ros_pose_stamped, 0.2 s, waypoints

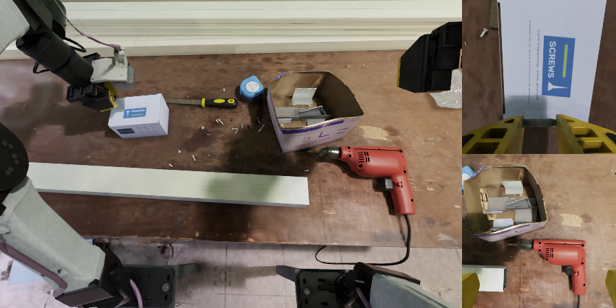R 279 -273 321, 51 0 -86, 1 -100 1, 94. L 396 297 121, 10 -19 -98, -98 -16 -7, 23. Camera 62 -3 552, 41 3 -91, 2 -100 -3
right_pose: {position: {x: 0.2791, y: -0.2727, z: 0.3208}, orientation: {x: 0.965, y: 0.005, z: 0.262, w: 0.002}}
right_gripper: {position: 0.0944}
left_pose: {position: {x: 0.3955, y: 0.2969, z: 0.1210}, orientation: {x: 0.755, y: -0.647, z: 0.099, w: 0.039}}
left_gripper: {position: 0.0235}

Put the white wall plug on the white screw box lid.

left_pose: {position: {x: 0.3952, y: 0.2972, z: 0.0970}, orientation: {x: 0.758, y: -0.645, z: 0.080, w: 0.063}}
left_gripper: {position: 0.0185}
